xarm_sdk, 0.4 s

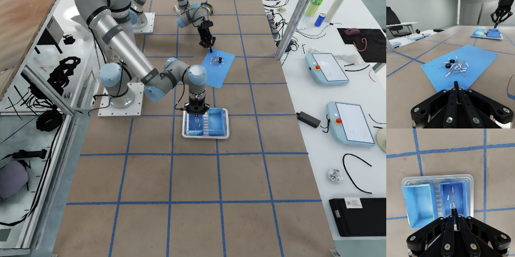R 442 -529 81, 0 0 -100, -100 8 0, 5. L 554 42 16, 36 -75 -56, -90 -43 0, 0. Camera 419 -1112 993, 0 48 -88, 100 -1 0
right.set_servo_cartesian([442.2, -528.9, 80.7, 180.0, -0.1, -94.5])
right.set_gripper_position(44)
left.set_servo_cartesian([553.8, 41.8, 16.2, 180.0, -56.2, -64.7])
left.set_gripper_position(0)

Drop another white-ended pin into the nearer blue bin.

right.set_servo_cartesian([438.0, -530.4, 73.9, 180.0, -0.1, -95.3])
right.set_gripper_position(4)
left.set_servo_cartesian([553.6, 41.9, 16.2, 180.0, -56.2, -64.7])
